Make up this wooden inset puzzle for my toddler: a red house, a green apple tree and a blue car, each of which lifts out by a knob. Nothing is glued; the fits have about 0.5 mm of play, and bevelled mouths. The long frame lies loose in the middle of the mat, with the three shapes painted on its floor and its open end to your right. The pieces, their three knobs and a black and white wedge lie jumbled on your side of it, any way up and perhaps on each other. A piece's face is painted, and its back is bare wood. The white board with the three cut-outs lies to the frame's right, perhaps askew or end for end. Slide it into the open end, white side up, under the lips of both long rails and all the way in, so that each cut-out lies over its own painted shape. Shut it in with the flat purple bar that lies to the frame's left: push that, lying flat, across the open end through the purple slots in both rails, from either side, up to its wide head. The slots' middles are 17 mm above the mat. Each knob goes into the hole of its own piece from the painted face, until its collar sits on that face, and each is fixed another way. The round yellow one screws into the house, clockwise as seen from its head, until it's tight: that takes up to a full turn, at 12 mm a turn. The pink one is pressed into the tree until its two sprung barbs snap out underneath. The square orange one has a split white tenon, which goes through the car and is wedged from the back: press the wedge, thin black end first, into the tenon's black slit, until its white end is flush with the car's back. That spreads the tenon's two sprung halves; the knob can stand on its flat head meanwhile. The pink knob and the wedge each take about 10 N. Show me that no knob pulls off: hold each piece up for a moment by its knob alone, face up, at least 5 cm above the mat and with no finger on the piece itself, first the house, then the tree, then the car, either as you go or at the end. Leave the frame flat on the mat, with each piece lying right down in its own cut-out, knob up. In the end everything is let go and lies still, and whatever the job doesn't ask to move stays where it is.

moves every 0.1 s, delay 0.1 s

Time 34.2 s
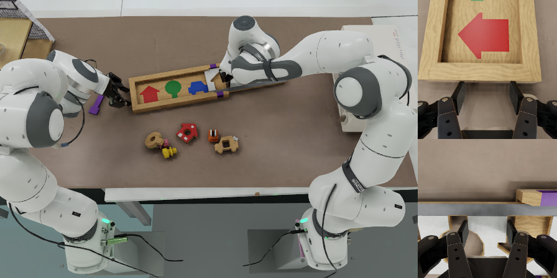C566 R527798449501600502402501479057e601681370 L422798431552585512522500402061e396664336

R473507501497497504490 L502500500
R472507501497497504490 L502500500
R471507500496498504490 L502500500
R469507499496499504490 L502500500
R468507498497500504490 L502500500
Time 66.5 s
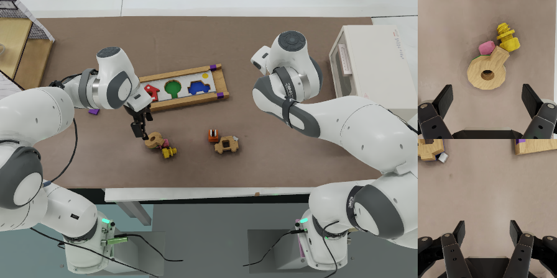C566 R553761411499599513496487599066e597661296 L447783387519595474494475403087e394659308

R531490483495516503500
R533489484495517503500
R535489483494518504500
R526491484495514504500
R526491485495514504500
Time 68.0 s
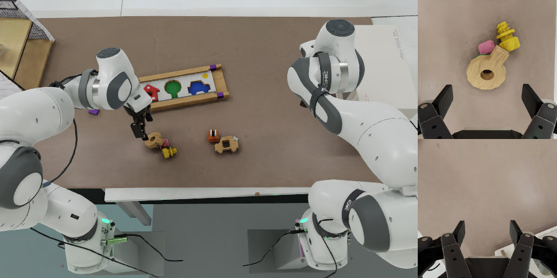C566 R583754405501600502542497591066e596664286 L447783386519595474494475403087e394659308

R508494491498505501500e499503493
R507494491498504501500
R508494491498504501500
R507494491498503500500
R504495491
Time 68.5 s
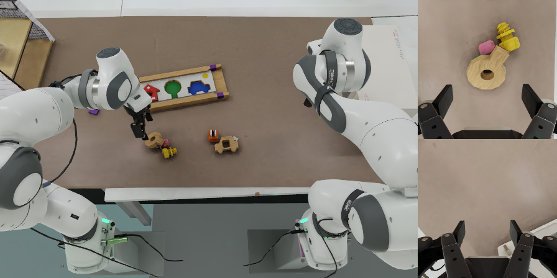C566 R586753405500600502548499587066e596664286 L447783386519595474494475403087e393659308

R502495492
R501495493
R501496493
R501496493
R501496494
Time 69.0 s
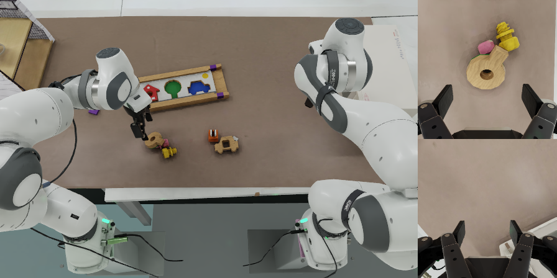C566 R587753404500600501550500587066e596664285 L447783386519595474494475403087e393659308

R501496497
R500498499
hold
hold
hold
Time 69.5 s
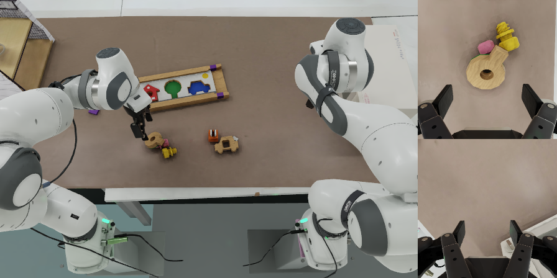C566 R587752403501600500550499587066e595665284 L447783386519595474494475403087e393659308

hold
hold
hold
hold
L501505499
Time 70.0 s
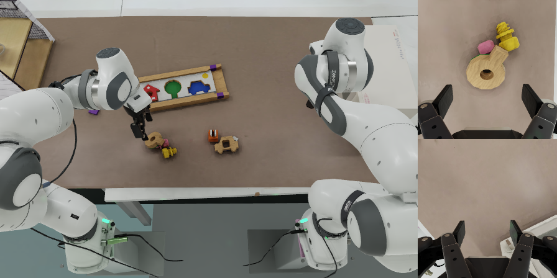C566 R588752403501600500549499587066e595665284 L447783386519595474494475403087e393659308

L502510499
L504517497
L505522497
L506521498
L507521498
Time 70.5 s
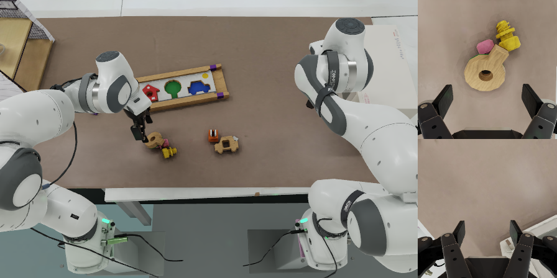C566 R588752403501600500549499587066e595665284 L447786385520595475494476403087e394659308

L507521500
L508520500
L507520501
L507519501
L507518501
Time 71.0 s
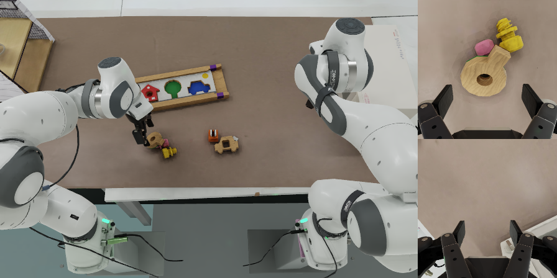C566 R587752403500600500549500587066e595665284 L448790384520595475495476403087e394659310

L507516501
L507515501
L507515501
L507513501
L507512501
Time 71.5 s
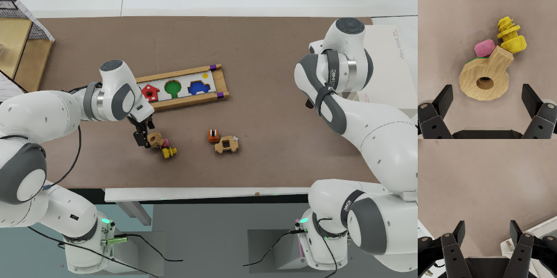C566 R587752403500600500549500587066e595664284 L448793383520595475495476403087e395659311

L506510502
L506509502
L506509503
L506509503
L505508503
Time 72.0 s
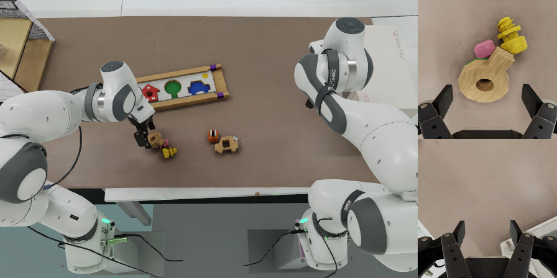C566 R587752403500600500549500587066e595664284 L448794383520595475494476403087e396659312

L504506503
L504502503
L503499504
L502497503
L501497501
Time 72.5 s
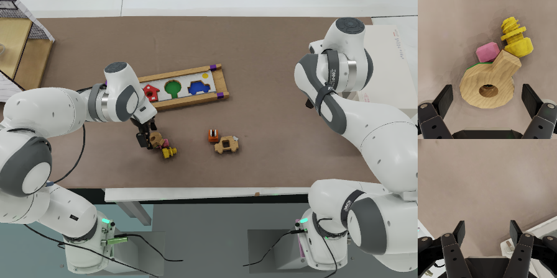C566 R587752403500600500549500587066e595664284 L450796384519595474494475403087e397660315

L500498499
L499499498
L499499498
L499499498
L499499498
L499499498
L499499499
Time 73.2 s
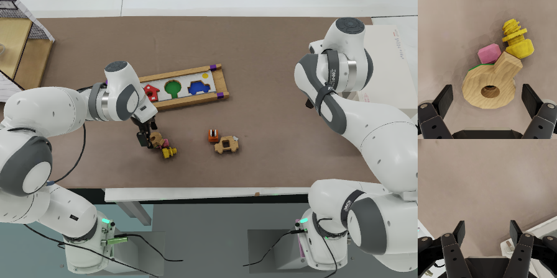C566 R587752403500600500549500587066e595664284 L450796384519595474494475403087e397660315

hold
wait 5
R494501500500498503521 L499499500500499500460
R488501500500495506521 L499499500500499500460
R478502501501492509520 L499499500500499500460
R471503501501490512507 L499499500500499500460
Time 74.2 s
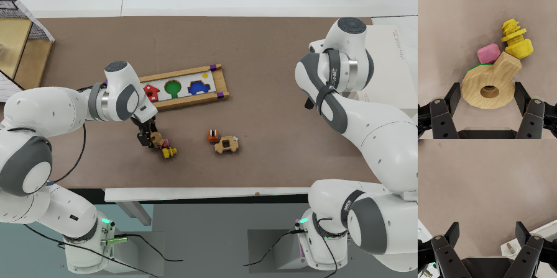C566 R585752403495600500546502589087e596664284 L450796384519595474494475403066e397660315

R461505502502487515500 L499499500500499500460
R455507502503485518500 L499499500500499500460
R452510502504484519500 L499491500500499500460
R452511502505484519500 L499484500
R453511501505485518500 L502470501501497499490
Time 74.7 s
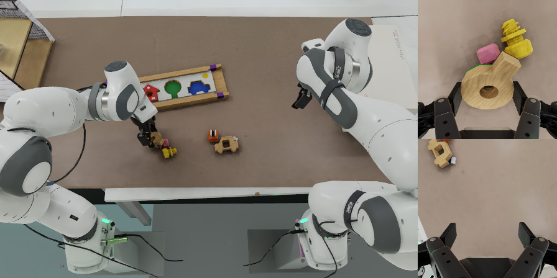C566 R569752404473596501528507596087e601663286 L450795383520594473494474404066e396659314

R454510500506485518500 L506458504501495498490
R465509499504489513500 L505462504502495498490
R465509499505489514500 L514469507502490494490
R461509499506488515500 L522478510502484490490
R455510499508487518500 L528485513501480487490
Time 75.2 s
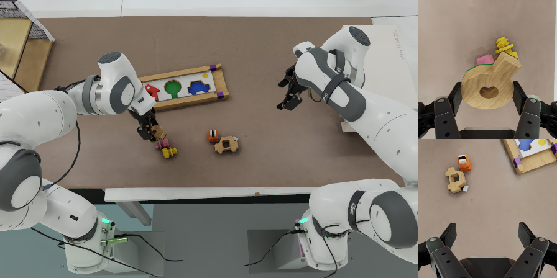C566 R556753405454589502512504599087e606662289 L454783385526593476498476403066e393659308

R452511499508486518500 L531489516501478486490
R451512498509486518500 L532490515500478486490
R451511499510487518500 L532491514499478486490
R452511499511488518500 L532492513498479485490
R453512498511488517500 L532492513497479485490
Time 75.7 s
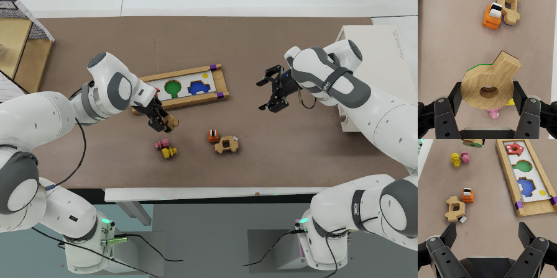C566 R539754405432573503495492599087e610661296 L467776391551585486519473406066e392659307

R455512498511489516500 L531494514497481484490
R456511498511490515500 L531495515496482484490
R458511498510491514500 L530498515495484484490
R460510498510492513500 L529500516495485485490
R460510500508493511500 L527503516495487487490
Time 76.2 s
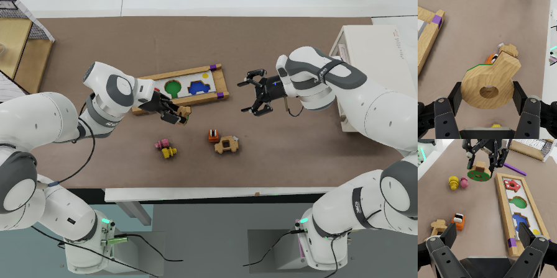C566 R522756405415553504486471595087e610659307 L481769396575566499535459416066e392659308

R460511500507494510500 L526504517495489488490
R469509499503495506500 L519506515496493493490
R471510498501496504500 L517506514496494494490
R473510498499497503500 L517506513496495495490
R473509497499497502500 L516506511497496495490
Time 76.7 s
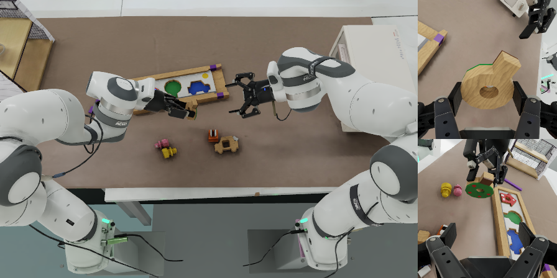C566 R512759406411546505486463592087e606659315 L487766400584554505538449423066e394659312

R474510495498497501500 L515507509498497495490
R476509495498497501500 L513508508498498496490
R478509495498498500500 L512509508498498497490
R482508495 L510510507
R483508494 L510510507499499498490
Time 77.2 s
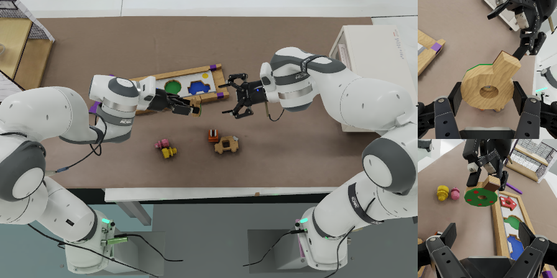C566 R507761407410544504485463592087e603659319 L491765402587549508538444426066e395659314

R484508495 L511509507498499498490
R486507495 L511509507498499498490
R488506495 L511510507498499498490
R489506495 L509511506
R490505494 L507512505
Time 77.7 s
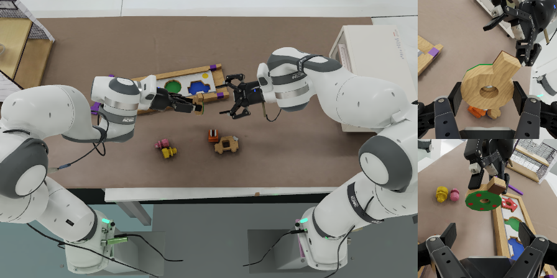C566 R505762407410544503485463592087e602659320 L493763403589544509537440429066e396659315

R490505494 L506513504
R491505494 L505512504
R492505495 L505512503
R495504497 L505512503
R497502499 L504511503
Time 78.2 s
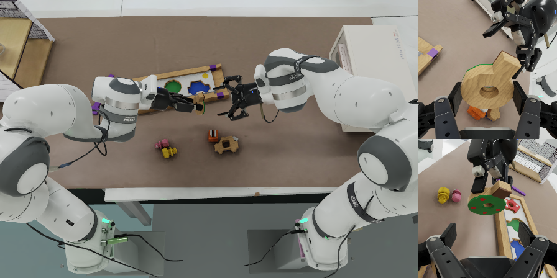C566 R503763405411545502484463592087e601659321 L494764403589544509536440429066e396660316

L503509503
L501505503
L500502502
hold
L499498499
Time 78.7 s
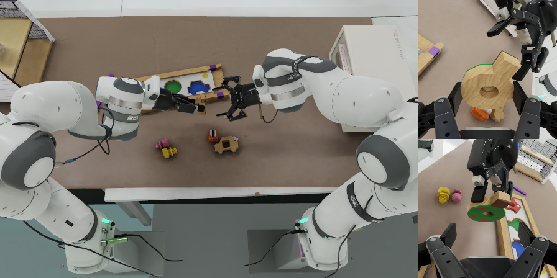C566 R503763405411545502483464592087e600659321 L495767405589545508536440429066e398660320

L498498499
L498498499
L499498498
L499497498
L499497498
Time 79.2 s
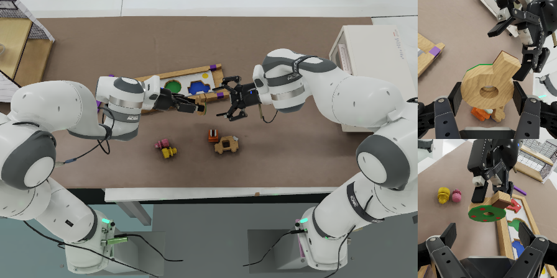C566 R503763405411545502484464592087e600659321 L495767405589545508537440429066e398660320

L499497498
L499497498
L499497498
L499497498
L499498498
L499499498
L499501497
L499501497
L499502497
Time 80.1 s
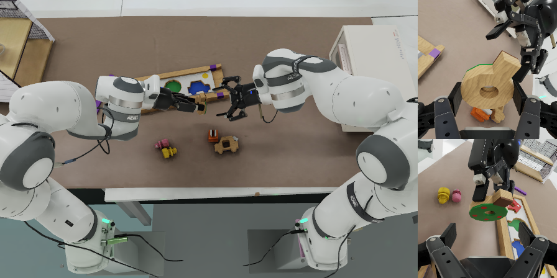C566 R503763405411545502484464592087e600659321 L495766405589545509537441428066e398660319

L499501498
hold
hold
hold
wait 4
R496503501501499500500
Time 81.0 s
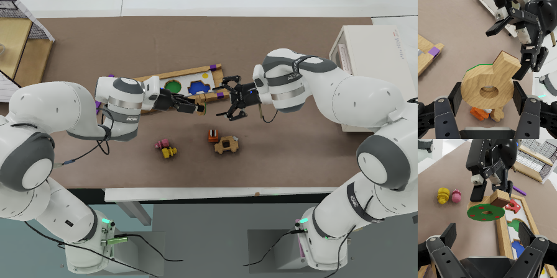C566 R503763405411545502484464592087e600659321 L495766404589545508537441428066e398660319

R491505502501498499500
R486507502
R481510503
R479513504
R478515505
R482515505
R483515505
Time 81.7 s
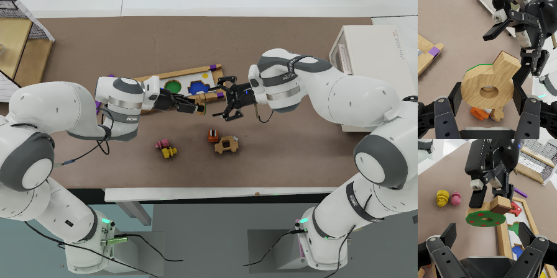C566 R499763405411545501483464592087e599659322 L495766404589545508537441428066e398660319

R484514505
R484514505
R486513505
R486513505502498499500
R486513504503498499500
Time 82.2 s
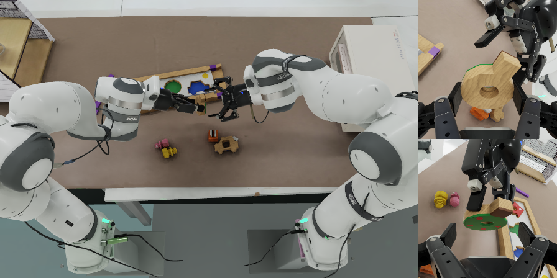C566 R496765405411545501483465592087e597660325 L495766404589545508537440429066e398660319

R488512504503498499500
R489512504
R491511504
R492510504
R492510504
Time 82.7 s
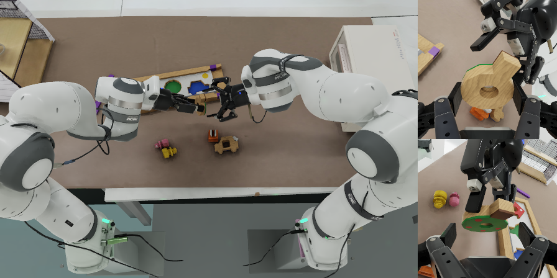C566 R494765405411546500482464592087e595660326 L495766404589545508537440429066e398660319

R492510503
R493509503
R495507502
R497504502
hold
